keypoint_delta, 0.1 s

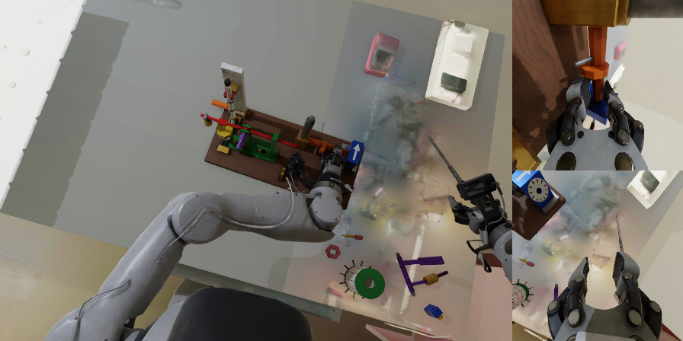R 505 847 120, -12 74 67, 92 -18 35, 44. L 229 956 266, 29 48 83, 16 -87 46, 19. Camera 1031, 0 98 21, 100 0 0

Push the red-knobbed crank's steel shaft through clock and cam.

R519516514509517482515511487 L500500500497517492503484509
